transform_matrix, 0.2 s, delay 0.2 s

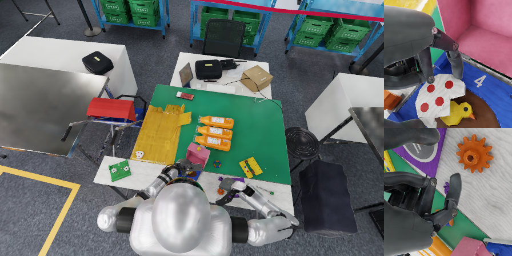R 273 -244 53, 0 2 -100, 49 87 2, 36, tips 16 98 123, 8 134 140, -4 97 79, -24 102 82, -45 98 76. L 404 10 32, -6 -30 -95, -92 38 -7, 56, tips -4 -85 132, -7 -145 145, -11 -95 78, -31 -98 78, -52 -94 71. Camera -85 -23 1341, 54 2 -84, 8 -100 3
right matrix: -0.873 0.487 0.005 0.273 0.487 0.873 0.016 -0.244 0.003 0.016 -1.000 0.053; gripper: 0.036; thumb: 0.016 0.098 0.123; index: 0.008 0.134 0.140; middle: -0.004 0.097 0.079; ring: -0.024 0.102 0.082; little: -0.045 0.098 0.076
left matrix: -0.386 -0.921 -0.057 0.404 -0.874 0.384 -0.298 0.010 0.296 -0.065 -0.953 0.032; gripper: 0.056; thumb: -0.004 -0.085 0.132; index: -0.007 -0.145 0.145; middle: -0.011 -0.095 0.078; ring: -0.031 -0.098 0.078; little: -0.052 -0.094 0.071

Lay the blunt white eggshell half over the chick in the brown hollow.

right matrix: -0.873 0.487 0.004 0.273 0.487 0.873 0.016 -0.244 0.004 0.016 -1.000 0.053; gripper: 0.039; thumb: 0.016 0.099 0.122
left matrix: -0.385 -0.921 -0.055 0.404 -0.874 0.384 -0.299 0.009 0.297 -0.067 -0.953 0.027; gripper: 0.014; thumb: -0.005 -0.084 0.132
